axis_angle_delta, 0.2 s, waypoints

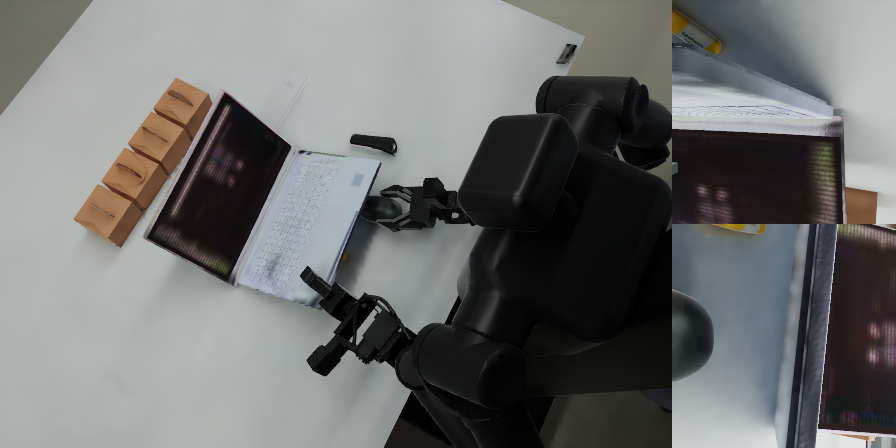R 254 -79 35, 86 33 -40, 36 -93 0, 63. L 294 159 132, 79 -28 -54, 58 8 81, 63. Camera 135 360 1325, 14 -26 -95, -87 -48 0

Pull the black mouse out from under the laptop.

right position: -2.6 -2.8 0.2; rotation: -0.35 0.78 -0.52 0.4; gripper: 2.2
left position: 0.0 0.0 0.0; gripper: 6.2
